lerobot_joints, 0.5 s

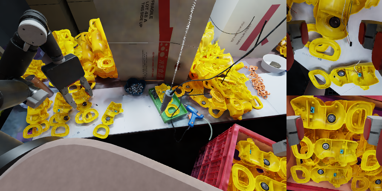R joints -26 71 -117 112 78 -146 -110, 339 -422 229, 0 1 -100, 0 -100 -1, 106. L joints -125 -54 111 -116 -59 131 -118, 316 515 98, -7 0 -100, 96 -28 -7, 93. Torso joints 29. Base. Head 22 54. Camera 72 29 691, 55 22 -81, 37 -93 -1
{"right_j1.pos": -26.1, "right_j2.pos": 70.8, "right_j3.pos": -117.3, "right_j4.pos": 111.9, "right_j5.pos": 78.3, "right_j6.pos": -146.1, "right_j7.pos": -109.6, "right_grip.pos": 100, "left_j1.pos": -124.7, "left_j2.pos": -54.0, "left_j3.pos": 110.6, "left_j4.pos": -116.0, "left_j5.pos": -59.4, "left_j6.pos": 131.1, "left_j7.pos": -118.3, "left_grip.pos": 88, "t1.pos": 29.0, "forward.pos": 0.0, "left.pos": 0.0, "turn_left.pos": 0.0, "pan.pos": 21.9, "tilt.pos": 54.0}

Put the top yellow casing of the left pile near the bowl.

{"right_j1.pos": -26.1, "right_j2.pos": 70.8, "right_j3.pos": -117.3, "right_j4.pos": 111.9, "right_j5.pos": 78.3, "right_j6.pos": -146.1, "right_j7.pos": -109.6, "right_grip.pos": 100, "left_j1.pos": -118.5, "left_j2.pos": -52.9, "left_j3.pos": 109.9, "left_j4.pos": -118.0, "left_j5.pos": -55.2, "left_j6.pos": 127.1, "left_j7.pos": -115.7, "left_grip.pos": 92, "t1.pos": 29.0, "forward.pos": 0.0, "left.pos": 0.0, "turn_left.pos": 0.0, "pan.pos": 21.9, "tilt.pos": 54.0}
